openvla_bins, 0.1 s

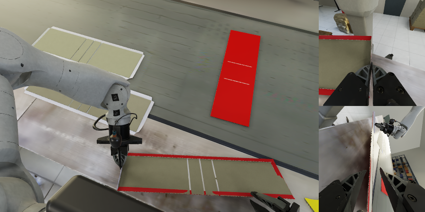R 288 284 623, -64 -39 66, -1 -86 -51, 41. L -131 211 705, 1 97 23, -100 1 0, 2. Camera 771, 0 -49 -87

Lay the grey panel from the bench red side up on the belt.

128 127 128 128 128 128 131 128 127 128 125 127 129 0
